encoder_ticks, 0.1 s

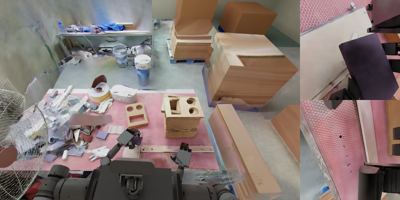R joints -149 112 -150 130 36 42 72, 315 -303 111, 24 -5 -97, -63 75 -20, 103, tips -60 -37 150, -92 -155 147, -67 -173 144, -6 -90 64. L joints -83 -81 -58 102 -98 0 -89, 414 83 115, -6 -32 -95, 99 -12 -2, 58, tips -56 82 129, -78 163 130, -45 167 129, -11 105 32. Camera -100 -66 1216, 67 3 -74, 5 -100 1
353,3320,340,3527,2459,2530,2863,103,-60,-37,150,-92,-155,147,-67,-173,144,-6,-90,64,1109,1132,1388,3208,931,2052,1036,58,-56,82,129,-78,163,130,-45,167,129,-11,105,32

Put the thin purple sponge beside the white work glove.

351,3316,345,3536,2465,2522,2863,106,-60,-38,150,-92,-154,147,-67,-172,144,-6,-90,64,1126,1215,1360,3269,613,2099,1323,55,-56,82,128,-78,163,130,-45,167,129,-11,105,32
